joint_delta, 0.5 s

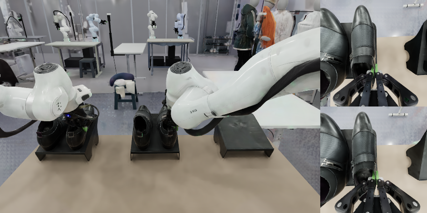R joints 12 21 20 -102 -32 140 53, 652 -81 147, 43 -3 -90, -1 -100 3, 5. L joints -7 5 0 -125 3 156 -7, 646 326 146, 44 -4 -90, -3 -100 3, 6. Camera -93 -1 600, 91 -1 -42, -1 -100 0

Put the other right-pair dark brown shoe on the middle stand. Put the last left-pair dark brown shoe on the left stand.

R501499500499499501502525 L502498498498499500501524
